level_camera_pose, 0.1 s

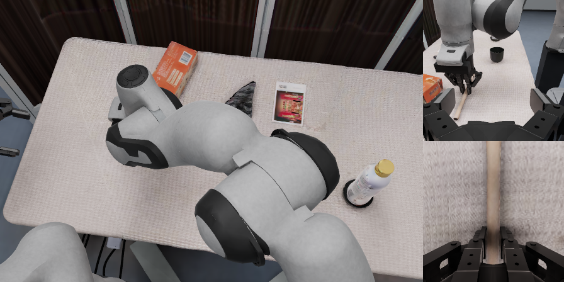R -163 1039 495, 1 100 0, 16 0 99, 14. L -429 814 410, 94 34 -6, -6 -1 -100, 85. Camera 1059, 0 90 43, 100 0 0
R459760374501600500516500599014 L393704352594534494494499400085

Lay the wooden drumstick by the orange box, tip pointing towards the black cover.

R459760374501600500516500599005
